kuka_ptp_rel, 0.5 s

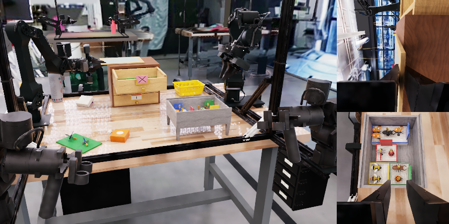R joints 72 80 76 -76 30 71, -218 -292 215, 3 52 -85, 100 -5 0, 18. L joints 53 88 28 59 54 91, 201 135 210, -1 -100 0, 0 0 -100, 5. Camera -1255 228 503, 90 -26 -36, -27 -96 0

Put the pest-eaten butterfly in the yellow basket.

R: PTP_REL {A1 -14.32, A2 3.65, A3 -0.85, A4 8.94, A5 -7.55, A6 -14.33}
R: GRIP(18.0)
L: PTP_REL {A1 -0.16, A2 -0.01, A3 -0.17, A4 0.29, A5 -0.25, A6 0.00}
L: GRIP(30.2)
